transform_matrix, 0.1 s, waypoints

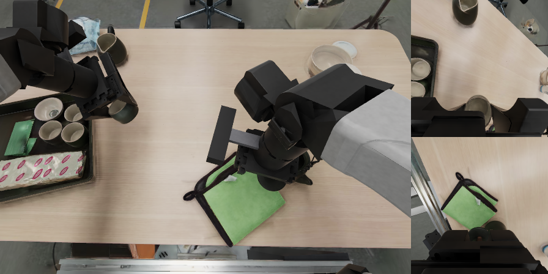R 221 -157 118, 5 9 -100, 95 -31 2, 9. L 392 168 119, 41 -25 -88, 26 -89 37, 57. Camera 105 -14 548, 43 -1 -90, -5 -100 -1
right matrix: 0.303 0.952 0.046 0.221 0.948 -0.306 0.086 -0.157 0.095 0.018 -0.995 0.118; gripper: 0.009
left matrix: 0.877 0.256 0.406 0.392 0.377 -0.892 -0.251 0.168 0.298 0.373 -0.879 0.119; gripper: 0.057

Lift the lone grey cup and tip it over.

right matrix: 0.235 0.972 0.027 0.214 0.968 -0.236 0.080 -0.147 0.084 0.008 -0.996 0.043; gripper: 0.000
left matrix: 0.894 0.381 0.234 0.368 0.445 -0.699 -0.560 0.126 -0.050 0.605 -0.795 0.144; gripper: 0.047
